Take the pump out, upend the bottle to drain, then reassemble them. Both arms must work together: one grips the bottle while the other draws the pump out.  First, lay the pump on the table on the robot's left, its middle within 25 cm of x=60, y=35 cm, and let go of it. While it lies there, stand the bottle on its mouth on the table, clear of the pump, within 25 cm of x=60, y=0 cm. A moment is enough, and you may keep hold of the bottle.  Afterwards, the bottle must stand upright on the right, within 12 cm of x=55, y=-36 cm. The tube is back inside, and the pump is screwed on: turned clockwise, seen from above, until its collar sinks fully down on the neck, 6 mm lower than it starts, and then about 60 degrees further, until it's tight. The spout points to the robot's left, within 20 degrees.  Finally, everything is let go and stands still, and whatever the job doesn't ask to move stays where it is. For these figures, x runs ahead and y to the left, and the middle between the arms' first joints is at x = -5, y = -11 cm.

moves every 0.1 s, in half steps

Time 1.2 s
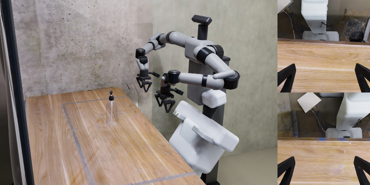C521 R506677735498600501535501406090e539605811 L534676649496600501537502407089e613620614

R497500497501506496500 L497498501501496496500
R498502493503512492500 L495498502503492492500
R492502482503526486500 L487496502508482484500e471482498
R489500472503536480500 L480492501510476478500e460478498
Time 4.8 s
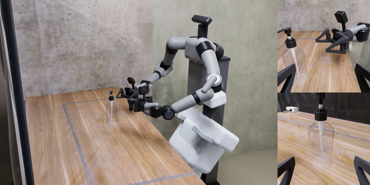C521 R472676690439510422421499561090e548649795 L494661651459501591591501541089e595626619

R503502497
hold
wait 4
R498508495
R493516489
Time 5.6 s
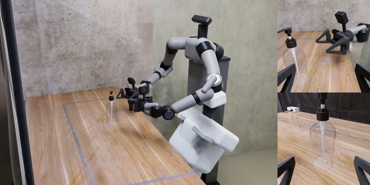C521 R472677688439510421421499561090e549651794 L494661651459501591591501541089e595626619

R485536477
R476548468e511544447
R470556455e510550427
R465558451
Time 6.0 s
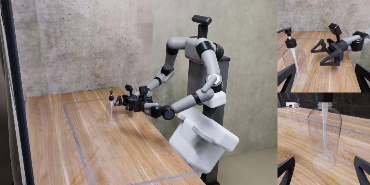C521 R468689681440512421420499560090e549658783 L494661651459501591591501541089e595626619

R465552449
R459532449
R452510451
R454502451
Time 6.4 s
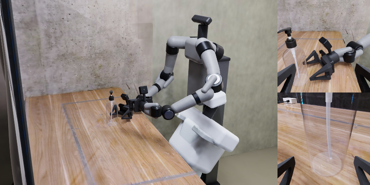C521 R462698672440512421420500561090e547662768 L494661651459501591591501541089e595626619

R464502459
R468498465
R474494478
R480492486
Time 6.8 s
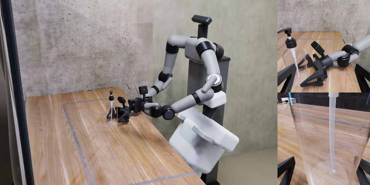C521 R458700665440512421420500561090e545662759 L494661651459501591591501541089e595626619

R485492495
R489494500
R490492503
R492492505
R492492504
R492494505
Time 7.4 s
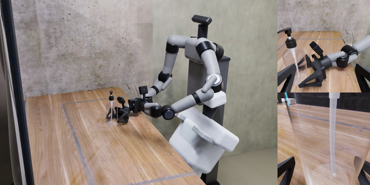C521 R457699665440511421420500561090e544661758 L494661651459501591591501541089e595626619

R492494504
R495498502
hold
hold
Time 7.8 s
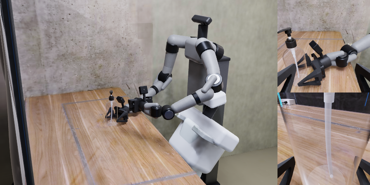C521 R456699665439511421421500561090e544661758 L494661651459501591591501541089e595626619

hold
hold
R500500500500500500468 L500500500500500500476
R500500500500500500468 L500500500500500500476
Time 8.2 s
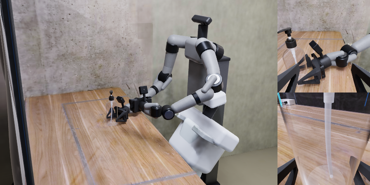C521 R456699665439511421421500561073e544661758 L494661651459501591591501541071e595626619

R500500500500500500481 L500500500500500500488
R500500500500500500489
R500500500500500500489
R500500500500500500489
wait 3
R500498500
hold
R504494501501496498490
